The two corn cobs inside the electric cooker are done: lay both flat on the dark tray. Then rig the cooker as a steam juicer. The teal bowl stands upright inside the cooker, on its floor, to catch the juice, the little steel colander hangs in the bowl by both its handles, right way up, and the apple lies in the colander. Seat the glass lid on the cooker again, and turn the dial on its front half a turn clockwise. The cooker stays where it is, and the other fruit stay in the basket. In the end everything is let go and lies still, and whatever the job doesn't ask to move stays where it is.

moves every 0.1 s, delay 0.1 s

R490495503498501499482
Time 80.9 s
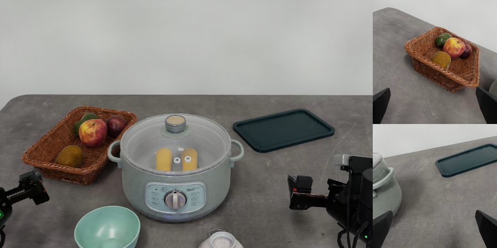C530 R561619395474525593595526519088 L420619393499523597592462510088

R480490506496502498482
R477481509496505497491
R476478511496507497500
R477479511496507497500
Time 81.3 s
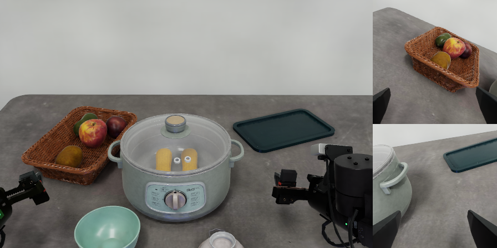C530 R549616396474535590596522519070 L420619393499523597592462510088

R477480511495508497500
R475481510495507497500
R474483509494506497500
R474485508493506497500
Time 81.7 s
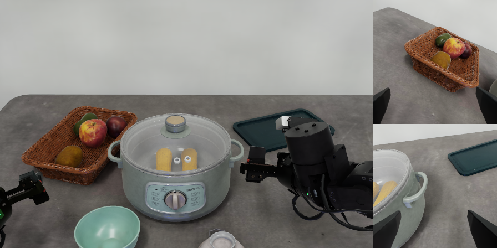C530 R538608399481542588597518512070 L420619393499523597592462510088

R473484508493506496500
R474486507493506496500
R475486507493506496500
R474486508493506495500
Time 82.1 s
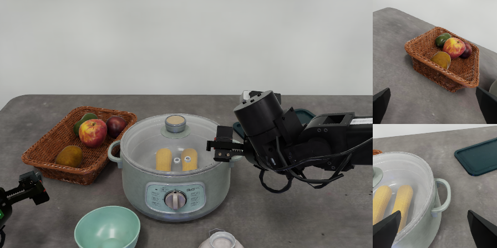C530 R525601402487551585599515507070 L420619393499523597592462510088

R475486508493505495500
R475488507493505495500
R474487507493505495500
R475488507493505494500
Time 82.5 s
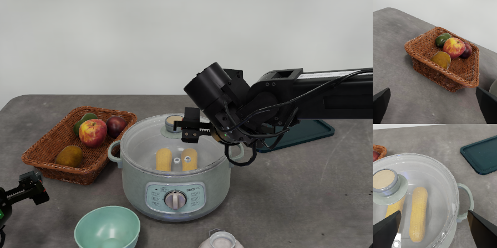C530 R512595405493560580600510502070 L420619393499523597592462510088

R478490508493505494500
R482493508494505494500
R485496507495504495500
R488498505496503496500
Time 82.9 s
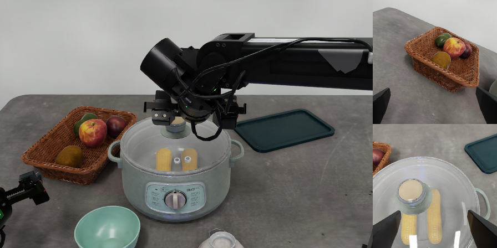C530 R503591408499566575600504497070 L420619393499523597592462510088

R491498504497503496500
R496500502498502497500
R497502503498502497500
R496502504498502498500
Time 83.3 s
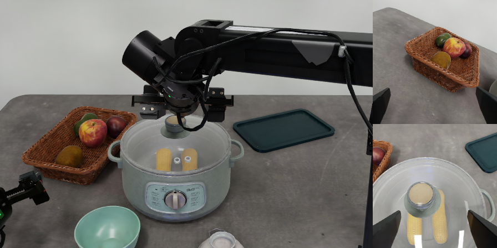C530 R500589409502568574600502495070 L420619393499523597592462510088

R495503505498502498500
R496503505498502497500
R496502505498502497500
R496502505498502497500
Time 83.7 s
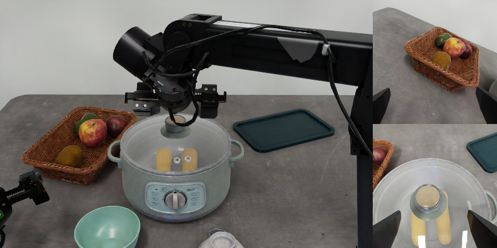C530 R497589410504569572600501494070 L420619393499523597592462510088

R499503504498502498500
R501504502
R502504501
R502503502
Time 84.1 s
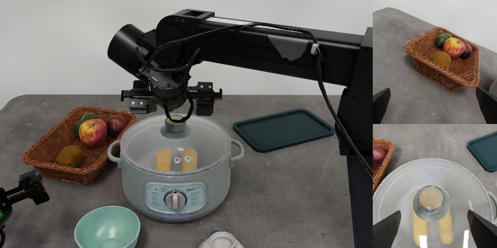C530 R496589411504570571600500494070 L420619393499523597592462510088

R502504502
R502504502
R501503501
hold
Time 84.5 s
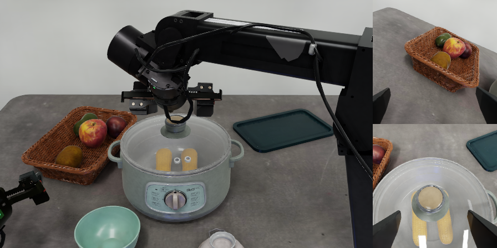C530 R496590411506571571600499493070 L420619393499523597592462510088

hold
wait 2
R499507505
R498516509
R497525515
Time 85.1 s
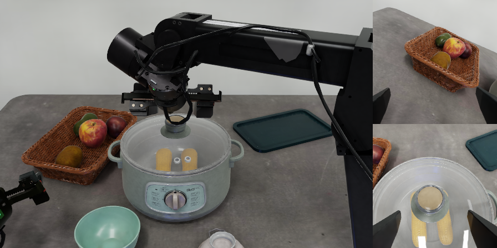C530 R496592413507570571600499492070 L420619393499523597592462510088

R497528519
R497521518
R497514514
R497510509
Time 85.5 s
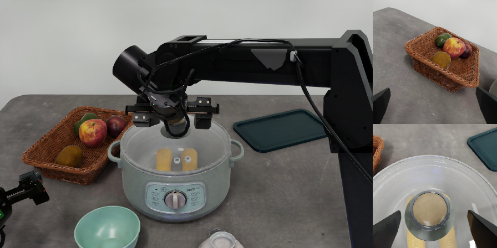C530 R496601419508570571600499491070 L420619393499523597592462510088

R497510508
R497507504499498500460
R498504501499498500460
R498502499499498500460
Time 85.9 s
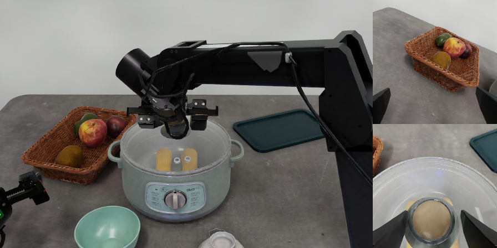C530 R496603421507570571600499492045 L420619393499523597592462510088

R499502499499499500460
R499502499499499500460
R499502499499499500460
R499494499
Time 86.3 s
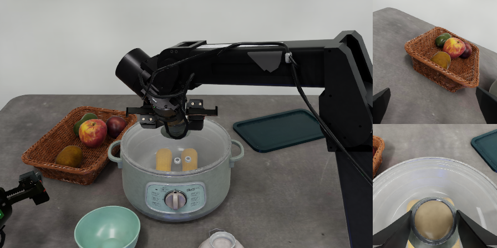C530 R496603421507570571600499492045 L420619393499523597592462510088

R499486499
R500474499
R500464499
R500464501503500500490
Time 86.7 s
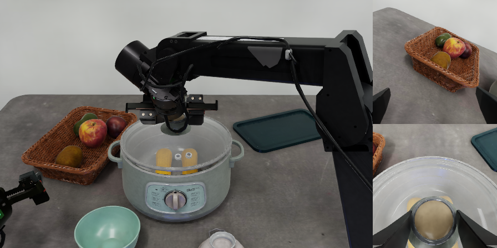C530 R496598420506574567600498494046 L420619393499523597592462510088

R500469504505501501490
R501479503505501500490
R501485503505502500490
R501487504505502501490
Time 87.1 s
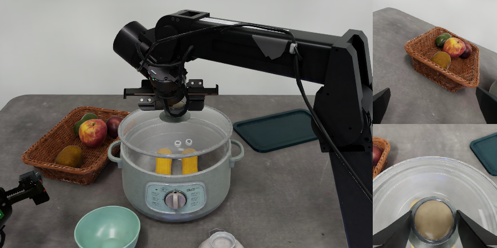C530 R496593420506574567600497495045 L420619393499523597592462510088

R501487505505502501490
R500487505506502502490
R500487505506502502490
R501488505505502501490
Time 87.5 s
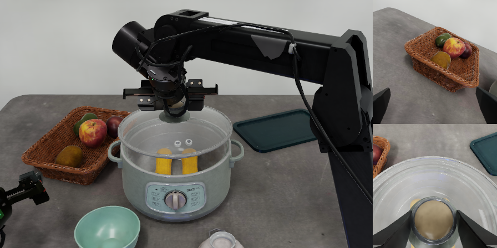C530 R495592420506573568600497494046 L420619393499523597592462510088

R502491503504502501490
R502494502
R500498501
hold
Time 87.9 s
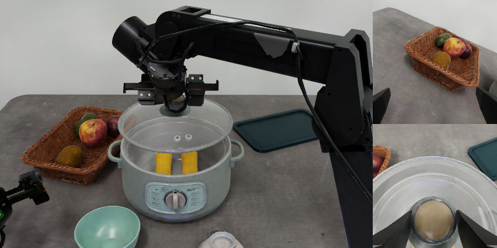C530 R496590421506571571600498493046 L420619393499523597592462510088

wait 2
R513499495
R525499490
R534497488
R535496489
